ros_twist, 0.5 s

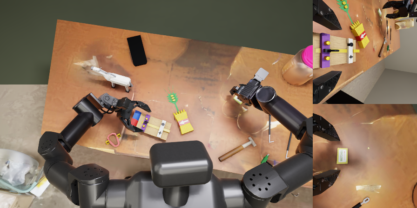R 478 -398 48, 19 -14 -97, -65 -76 -2, 75. L 340 82 79, -30 -81 -51, -94 35 0, 99. Camera 13 58 1315, 32 -1 -95, -1 -100 1

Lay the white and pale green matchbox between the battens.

right_twist: {linear: {x: 0.004, y: -0.002, z: -0.025}, angular: {x: -0.03, y: -0.01, z: 0.02}}
right_gripper: {position: 0.076}
left_twist: {linear: {x: 0.000, y: 0.000, z: 0.000}, angular: {x: 0.00, y: 0.00, z: 0.00}}
left_gripper: {position: 0.100}
